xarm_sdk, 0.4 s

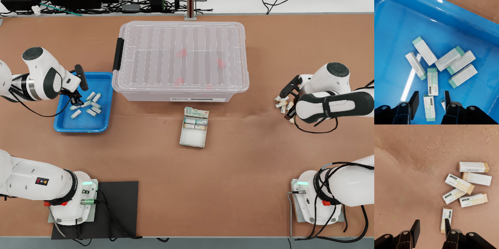R 323 -450 75, -2 2 -100, 70 -72 -3, 42. L 407 554 64, -1 -1 -100, -92 -39 1, 42. Camera -82 21 1040, 35 1 -94, 0 -100 -1
right.set_servo_cartesian([323.3, -449.7, 74.5, -178.4, 0.1, 44.1])
right.set_gripper_position(398)
left.set_servo_cartesian([406.6, 553.7, 64.5, 179.3, -0.1, -67.1])
left.set_gripper_position(400)

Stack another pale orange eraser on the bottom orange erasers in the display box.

right.set_servo_cartesian([322.6, -472.1, 74.2, -178.3, -0.5, 40.4])
right.set_gripper_position(396)
left.set_servo_cartesian([406.7, 553.6, 64.4, 179.3, -0.1, -67.0])
